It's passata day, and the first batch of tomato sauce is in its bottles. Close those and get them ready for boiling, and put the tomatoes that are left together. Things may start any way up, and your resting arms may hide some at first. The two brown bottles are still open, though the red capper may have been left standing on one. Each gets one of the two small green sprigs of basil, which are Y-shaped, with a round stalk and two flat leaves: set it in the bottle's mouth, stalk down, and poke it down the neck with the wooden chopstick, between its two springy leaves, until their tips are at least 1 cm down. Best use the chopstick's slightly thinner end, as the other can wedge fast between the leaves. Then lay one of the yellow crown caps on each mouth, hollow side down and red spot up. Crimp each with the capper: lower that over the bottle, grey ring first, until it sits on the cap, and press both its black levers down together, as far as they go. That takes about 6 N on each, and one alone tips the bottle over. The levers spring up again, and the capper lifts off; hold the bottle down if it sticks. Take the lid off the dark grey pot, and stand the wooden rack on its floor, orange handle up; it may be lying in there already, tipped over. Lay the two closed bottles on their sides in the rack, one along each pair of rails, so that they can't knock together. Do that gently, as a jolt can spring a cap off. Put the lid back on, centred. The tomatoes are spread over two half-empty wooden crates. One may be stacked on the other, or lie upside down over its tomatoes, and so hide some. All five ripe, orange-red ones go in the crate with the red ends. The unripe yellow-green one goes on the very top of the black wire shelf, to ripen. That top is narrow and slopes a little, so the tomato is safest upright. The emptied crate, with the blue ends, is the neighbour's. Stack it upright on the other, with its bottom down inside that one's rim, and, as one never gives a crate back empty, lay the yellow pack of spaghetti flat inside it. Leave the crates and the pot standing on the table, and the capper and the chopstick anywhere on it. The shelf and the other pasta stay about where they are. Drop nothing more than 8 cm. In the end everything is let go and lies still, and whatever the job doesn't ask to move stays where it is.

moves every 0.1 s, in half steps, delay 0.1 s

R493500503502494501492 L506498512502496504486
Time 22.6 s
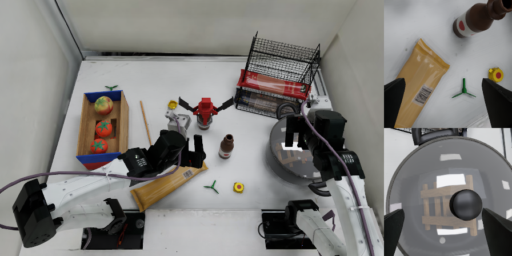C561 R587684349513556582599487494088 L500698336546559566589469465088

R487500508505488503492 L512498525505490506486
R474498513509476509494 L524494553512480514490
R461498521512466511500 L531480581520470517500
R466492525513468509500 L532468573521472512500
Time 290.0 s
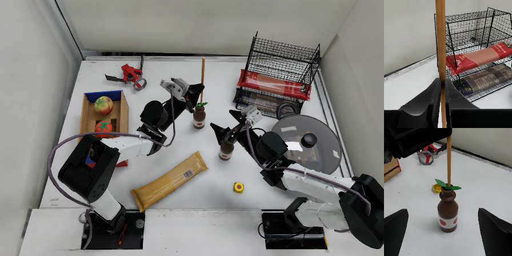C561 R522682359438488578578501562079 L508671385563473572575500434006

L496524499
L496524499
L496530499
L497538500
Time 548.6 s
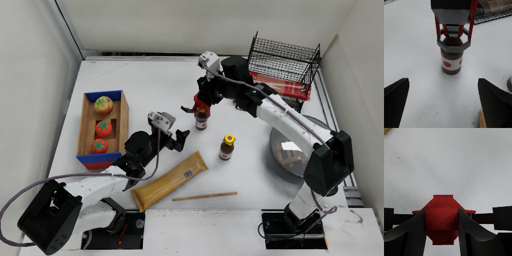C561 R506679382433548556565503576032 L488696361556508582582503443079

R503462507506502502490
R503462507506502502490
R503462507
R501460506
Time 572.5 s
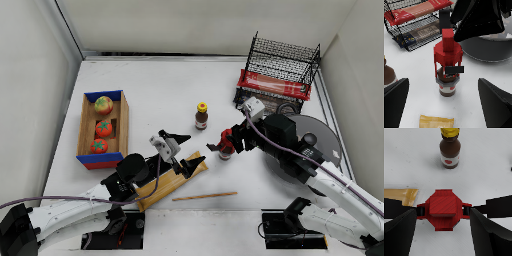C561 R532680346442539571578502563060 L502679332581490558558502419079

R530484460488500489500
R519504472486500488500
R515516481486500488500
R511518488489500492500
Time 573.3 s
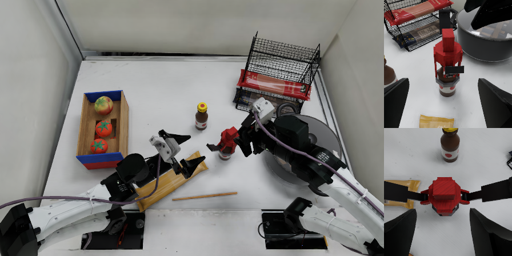C561 R536676341442541570578502563060 L502679332581490558558502419079

R505506493493500495500
R505506493493500495500
R505506493493500495500
R505506493493500495500
R505504493493500495500
R502502497
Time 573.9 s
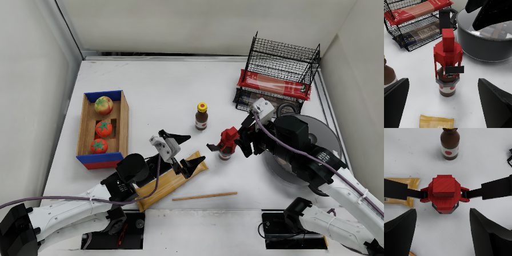C561 R536676341442543570578502563060 L502679332581490558558502419079

R501504498
R500506500
R500504500
hold
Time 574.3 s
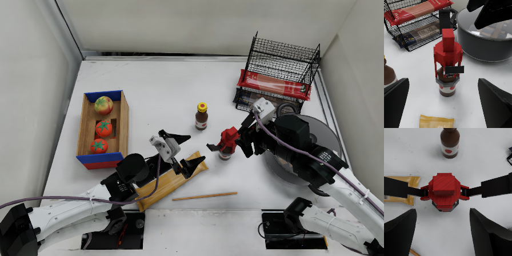C561 R537675340443543570578502563060 L502679332581490558558502419079

hold
R501500508498498496460 L502496504501500506460
R505498518495496494460 L504490508500502510460
R508492535490488486460 L510480510500504524460
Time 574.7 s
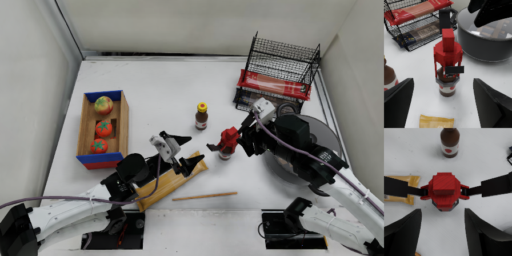C561 R537675340443544569578502563035 L503679332581491558558502419055

R513492548485480480479 L515476510499508536460
R513496555482472473484 L520482509498514548463
R513502551479464471500 L520500507495518555482
R510524541478460472500 L518526505492522560500
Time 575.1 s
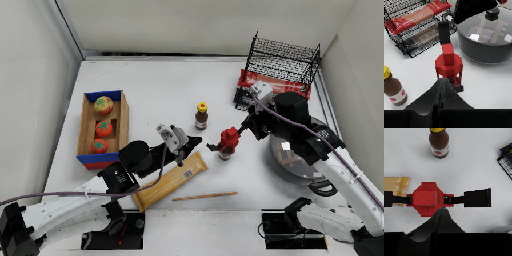C561 R539672351445554564576501564000 L506668334584498555555510417000

R512538535477458477500 L518542503490526564500
R510550521480464483500 L516548501488530562500
R506554512484468489500 L516546499486532561500
R501536498489476495500 L515544496486534558500
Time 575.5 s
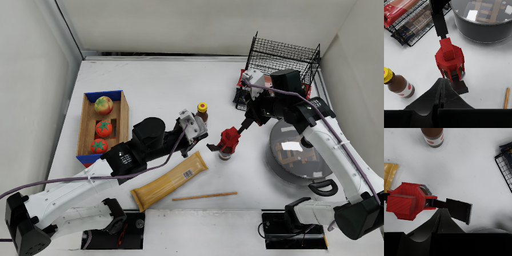C561 R541677359445566551568500574000 L510667337586521546543520412000

R499516494496482499500 L513540492485536556500
R497506493499488502500 L511540491485538556500
R499502494500490500500 L509538491484536555500
R499502494500492500500 L506538487484538555500
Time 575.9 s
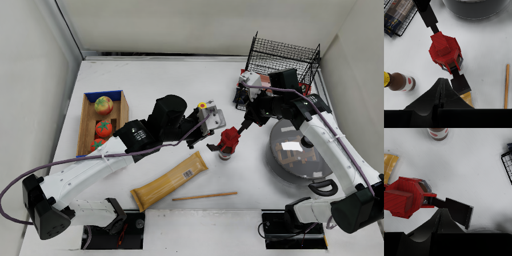C561 R541680359443568545563501577000 L516668340584544532524524406000

R501502496500492500500 L504538483484538555500
R501502496499494502500 L503544482481540552500
R499502494499494502500 L502552480478540553500
R501504496499494502500 L495560479476536544500
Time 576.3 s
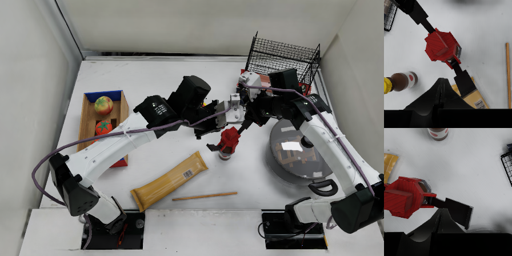C561 R541680359443568545563501578000 L520669343575563518505523403000

R501502496499494502500 L487560476476530537500
R501502496499494502500 L481552475478526528500
R501502496499494502500 L484536477481522521500
R501502496499494502500 L491526481482518515500
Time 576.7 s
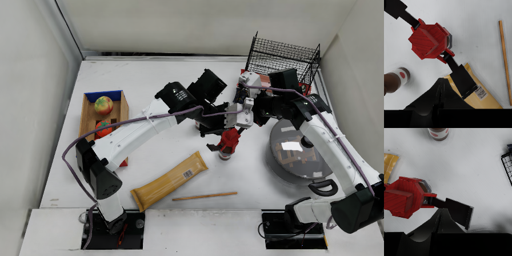C561 R541680359443568545563501578000 L522676343565576505490515402000

R501502496 L491528484484516513500
R501504496 L491528484482516512500
R501504496 L492528487482516512500
R501504496 L492520487484512509500
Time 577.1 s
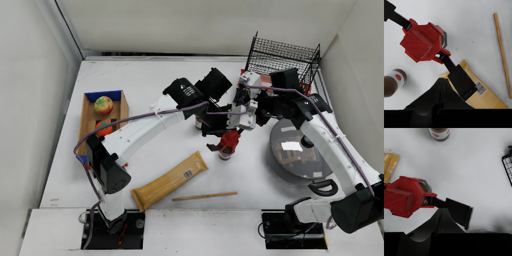C561 R541680359441568544561502579000 L523678343561580498483511402000

R501504496 L488514486487508505500
R501504496 L487510484488506504500
R502504497 L487506484489504502500
R502504497 L488506486489504502500
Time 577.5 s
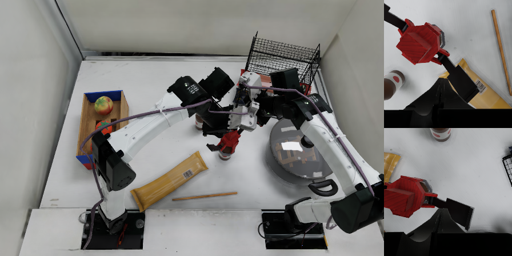C561 R541680359441568544561502579000 L523680343559581495480509402000

R502504497 L488506486489504502500
R500504497 L488506486489504502500
R501504498 L489506488490504503500
R501504498 L489506488492504501500
R501504498 L489506488492504501500
R500504497 L489506488492504501500
R501504498 L489506488492504501500
R501504498 L489506488490504500500
R501504498 L491506489492502501500
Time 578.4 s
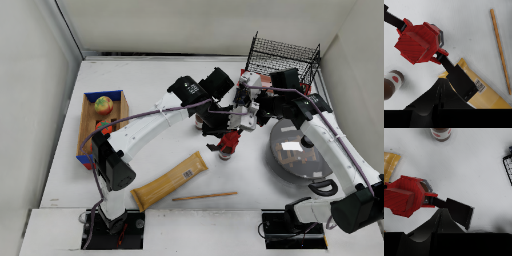C561 R541680359441568544561502580000 L523680342558581494479508403000

R501504498 L490506490492502501500
R501504498 L492506490493502503500
R501504498 L492506490493502503500
R500504497 L493506493493502503500
